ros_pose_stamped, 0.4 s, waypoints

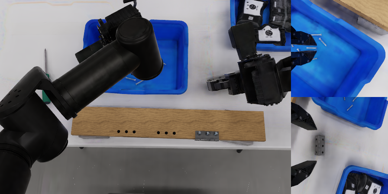R 447 -173 71, 35 10 -93, 28 -96 0, 80. L 499 102 45, 1 -1 -100, 85 52 0, 13. Camera 152 5 854, 29 6 -95, 4 -100 -5
right_pose: {position: {x: 0.4470, y: -0.1729, z: 0.0714}, orientation: {x: -0.973, y: -0.141, z: -0.182, w: 0.028}}
right_gripper: {position: 0.0797}
left_pose: {position: {x: 0.4987, y: 0.1023, z: 0.0448}, orientation: {x: 0.489, y: 0.872, z: -0.004, w: 0.007}}
left_gripper: {position: 0.0132}

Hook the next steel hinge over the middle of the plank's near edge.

right_pose: {position: {x: 0.4596, y: -0.1687, z: 0.0357}, orientation: {x: -0.975, y: -0.140, z: -0.173, w: 0.027}}
right_gripper: {position: 0.0796}
left_pose: {position: {x: 0.4988, y: 0.1025, z: 0.0447}, orientation: {x: 0.489, y: 0.872, z: -0.005, w: 0.007}}
left_gripper: {position: 0.0137}
